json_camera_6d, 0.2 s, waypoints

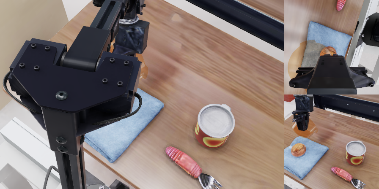R -35 -42 604, -10 78 62, -32 56 -76, 6. Camera 619, 0 -50 -87
{"arm": {"position": [-0.035, -0.042, 0.604], "rotation": [0.944, 0.268, -0.194, -0.317, 0.562, -0.764], "gripper": 0.006}}

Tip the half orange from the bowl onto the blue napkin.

{"arm": {"position": [-0.023, -0.052, 0.620], "rotation": [0.898, 0.099, -0.429, -0.384, 0.653, -0.653], "gripper": 0.000}}
